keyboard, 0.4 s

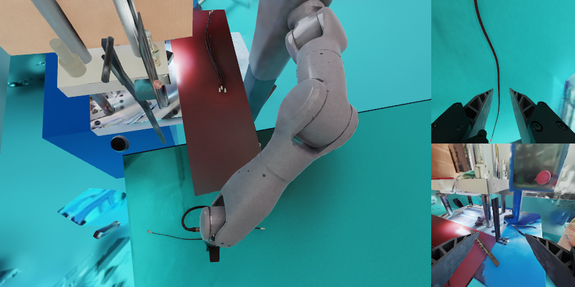R -72 648 986, -79 29 -54, -55 3 83, 82. L 25 817 -44, -9 98 -18, 4 -17 -98, 29. Camera 863, 6 94 33, 100 -6 0

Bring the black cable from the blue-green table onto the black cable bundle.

L> d1 f14 i1
